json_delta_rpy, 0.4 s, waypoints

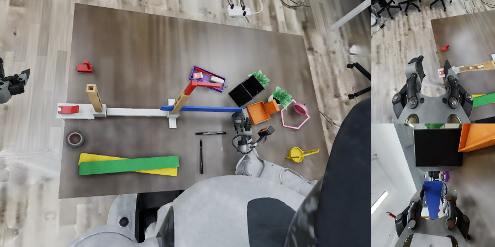R 395 -271 75, 100 0 0, 0 0 -100, 44. L 434 490 270, 82 -16 -56, -19 -98 0, 47. Camera 141 208 875, 24 -26 -94, -6 -96 26

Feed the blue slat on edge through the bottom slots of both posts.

{"right": {"position": {"x": 0.0, "y": 52.8, "z": 1.0}, "rotation": {"roll": 0.5, "pitch": -0.1, "yaw": 0.0}, "grip": 0.00}, "left": {"position": {"x": 0.0, "y": -0.1, "z": 0.0}, "rotation": {"roll": 0.0, "pitch": 0.1, "yaw": 0.1}}}
